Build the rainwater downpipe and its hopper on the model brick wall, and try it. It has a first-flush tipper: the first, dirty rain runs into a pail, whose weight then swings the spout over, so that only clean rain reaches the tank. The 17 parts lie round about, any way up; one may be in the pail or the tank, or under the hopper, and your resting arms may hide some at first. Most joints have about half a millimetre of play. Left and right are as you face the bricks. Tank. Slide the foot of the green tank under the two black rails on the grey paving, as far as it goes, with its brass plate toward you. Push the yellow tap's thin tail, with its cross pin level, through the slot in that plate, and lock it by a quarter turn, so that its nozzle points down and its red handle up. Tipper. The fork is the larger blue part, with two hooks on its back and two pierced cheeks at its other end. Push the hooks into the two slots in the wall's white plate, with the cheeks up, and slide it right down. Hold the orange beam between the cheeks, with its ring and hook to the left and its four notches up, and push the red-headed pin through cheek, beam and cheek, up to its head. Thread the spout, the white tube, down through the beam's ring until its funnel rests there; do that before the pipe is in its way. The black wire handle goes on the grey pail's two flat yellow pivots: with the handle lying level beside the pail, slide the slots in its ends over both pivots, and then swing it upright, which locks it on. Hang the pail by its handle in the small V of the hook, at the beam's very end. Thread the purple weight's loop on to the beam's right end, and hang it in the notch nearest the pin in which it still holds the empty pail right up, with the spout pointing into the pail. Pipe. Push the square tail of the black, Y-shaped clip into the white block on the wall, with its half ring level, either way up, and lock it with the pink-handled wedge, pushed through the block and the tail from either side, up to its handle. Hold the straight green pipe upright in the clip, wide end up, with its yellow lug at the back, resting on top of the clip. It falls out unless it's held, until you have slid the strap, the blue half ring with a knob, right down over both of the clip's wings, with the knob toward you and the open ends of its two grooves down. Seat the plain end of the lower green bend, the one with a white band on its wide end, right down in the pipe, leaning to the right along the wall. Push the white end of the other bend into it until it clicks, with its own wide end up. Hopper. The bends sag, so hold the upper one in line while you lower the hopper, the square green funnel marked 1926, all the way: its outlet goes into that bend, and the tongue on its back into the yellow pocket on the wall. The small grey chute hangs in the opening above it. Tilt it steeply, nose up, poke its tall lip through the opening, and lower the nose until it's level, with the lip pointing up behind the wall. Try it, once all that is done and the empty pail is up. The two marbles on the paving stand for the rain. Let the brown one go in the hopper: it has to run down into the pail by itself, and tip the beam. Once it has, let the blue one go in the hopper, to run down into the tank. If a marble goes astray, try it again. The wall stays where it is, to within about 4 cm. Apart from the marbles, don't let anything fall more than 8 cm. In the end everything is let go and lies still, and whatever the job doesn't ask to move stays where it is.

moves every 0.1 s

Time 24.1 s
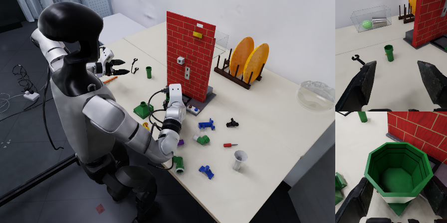C546 R506666424492550586600502509062e498637340 L454642457584526547545514412060e390597433

R503500501500494500490
R503501502499496500490
R504501503
R504501504
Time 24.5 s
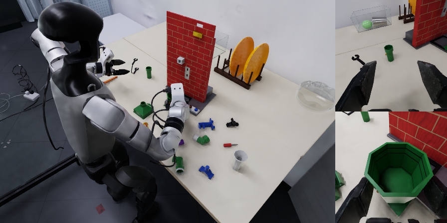C546 R507666425488550586599502513062e499635342 L454642457584526547545514412060e390597433

R504501505
R505500505500501499490
R505499505501501499490
R505499505
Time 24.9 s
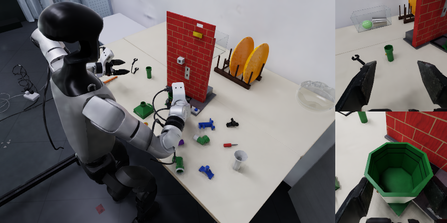C546 R509666427488549586599501513062e499635344 L454642457584526547545514412060e390597433

R506499506
R505499505501500499490
R505499505
R506499506
